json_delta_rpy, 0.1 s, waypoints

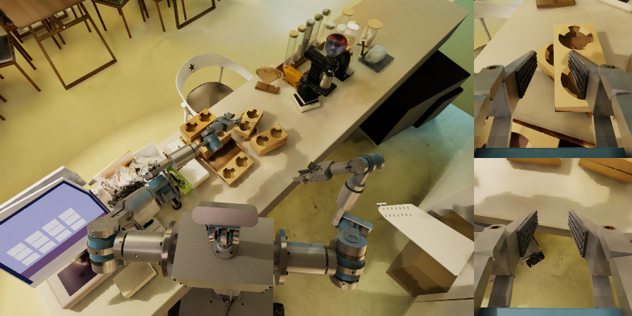R 418 -299 229, 27 42 -87, 83 -55 -1, 38. L 805 13 129, 72 -34 -60, -43 -90 0, 39. Camera -162 -34 1406, 48 2 -87, 7 -100 2

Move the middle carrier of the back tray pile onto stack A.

{"right": {"position": {"x": -0.7, "y": -0.1, "z": -0.1}, "rotation": {"roll": 0.1, "pitch": 0.1, "yaw": 0.3}, "grip": 0.43}, "left": {"position": {"x": 8.6, "y": 20.6, "z": 10.0}, "rotation": {"roll": 0.0, "pitch": 0.4, "yaw": 0.8}, "grip": 0.43}}
